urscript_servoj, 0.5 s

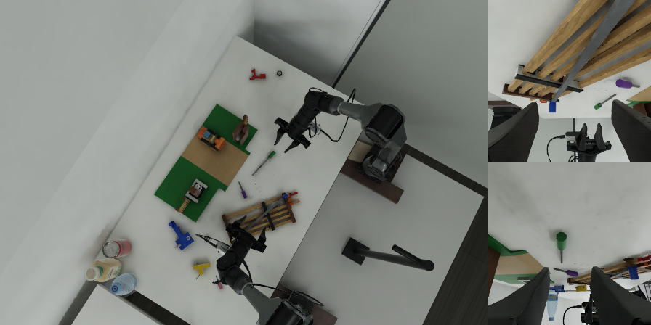R joints -7 104 -53 55 57 55, 321 -189 70, 11 67 -73, -98 18 1, 37. L joints -8 101 -48 -61 55 -54, 269 102 70, -2 -70 -71, 100 -4 0, 69. Camera 291 131 1440, 8 -14 -99, -86 -50 0
servoj([-0.1281, 1.8127, -0.9278, 0.9630, 0.9963, 0.9619]) # right
rq_move(148) # right
servoj([-0.1418, 1.7541, -0.8362, -1.0617, 0.9684, -0.9396]) # left
rq_move(56) # left

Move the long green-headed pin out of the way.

servoj([-0.0948, 1.8603, -0.9239, 1.0234, 0.9200, 0.9358]) # right
rq_move(149) # right
rq_move(53) # left
